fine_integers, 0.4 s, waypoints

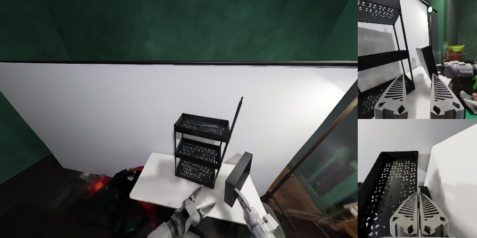R 411 -377 116, 98 11 -14, -13 -11 -99, 4. L 344 -149 215, 58 -79 -18, -81 -57 -13, 89. Base. Camera 55 22 884, 87 0 -49, 0 -100 1
41126,-37719,11608,-14392,11669,-11291,396,34361,-14883,21458,18001,-10662,16033,8914,0,0,0

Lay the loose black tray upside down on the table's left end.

42201,-34742,12778,-12085,12317,-11084,0,33032,-19849,22890,15816,-9572,15918,9022,-60,43,-13
